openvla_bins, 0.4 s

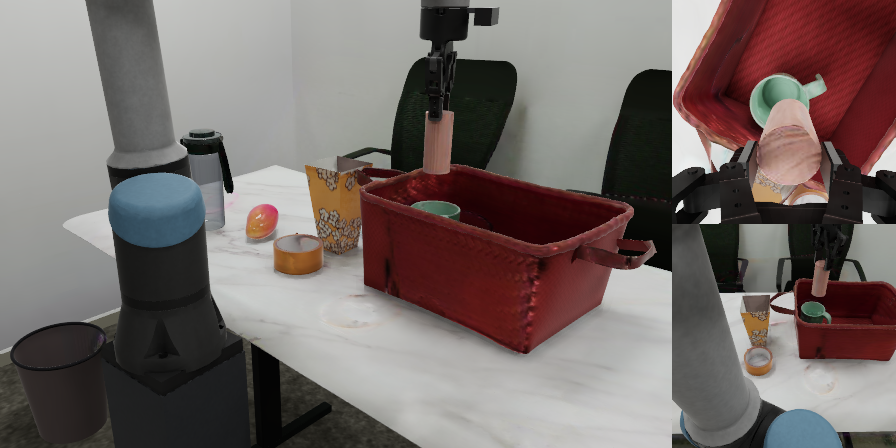R 169 -190 1010, 0 94 34, -35 32 -88, 43. Camera 470, 0 -94 -35

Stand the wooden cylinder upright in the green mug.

133 183 158 128 132 129 8
